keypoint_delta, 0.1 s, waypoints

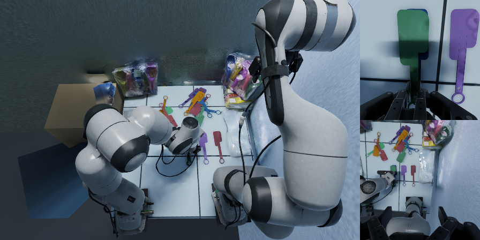R 293 569 463, 0 100 0, 100 0 7, 90. L 37 1155 402, 0 100 -7, 100 1 6, 15. Camera 1183, -1 88 48, 100 1 0

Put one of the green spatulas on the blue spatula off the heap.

R499500500502501500502499500 L505503503485500505516501507
